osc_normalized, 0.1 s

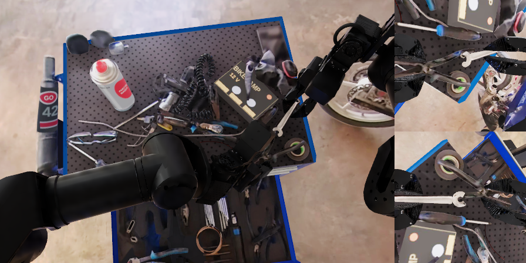R 524 -275 52, -22 28 -93, 69 72 5, 12. L 413 -183 35, 22 -58 -78, -81 -56 19, 21. Camera 308 -14 761, 27 -2 -96, -13 -99 -2

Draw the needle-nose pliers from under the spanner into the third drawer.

[0.000, 0.000, 0.000, 0.000, 0.000, 0.000, 1.00, -0.105, 0.080, 0.025, 0.026, -0.041, -0.005, 1.00]
